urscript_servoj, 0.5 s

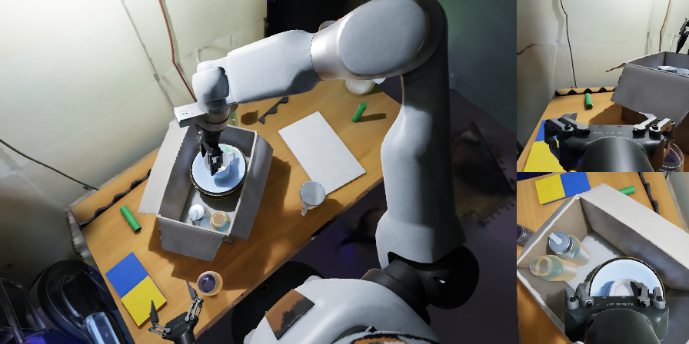R joints -117 -75 58 87 93 -23 -44, 502 -82 230, -1 29 -96, 97 -21 -8, 70. L joints 136 -79 -36 -135 -11 -7 3, 294 211 150, 95 -16 -27, -16 -99 2, 102. Camera 147 11 963, 30 -25 -92, -63 -77 0
servoj([-2.0443, -1.3162, 1.0075, 1.5225, 1.6155, -0.3953, -0.7735]) # right
rq_move(80) # right
servoj([2.3823, -1.3735, -0.6358, -2.3519, -0.1846, -0.1210, 0.0502]) # left
rq_move(0) # left

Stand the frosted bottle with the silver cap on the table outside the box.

servoj([-2.0320, -1.3033, 1.0988, 1.6825, 1.6262, -0.3606, -0.6359]) # right
rq_move(79) # right
